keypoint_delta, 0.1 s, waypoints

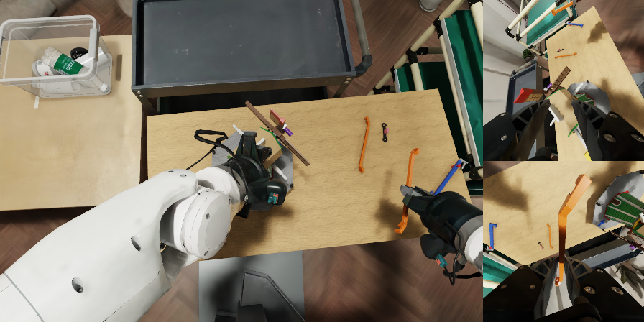R 352 578 88, -9 81 58, -94 -26 22, 7. L 47 530 125, 46 79 41, -8 50 -86, 34. Camera 861, 0 97 24, 100 0 0

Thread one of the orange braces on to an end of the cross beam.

R505487503485493509495499499 L497500497506498498522486498
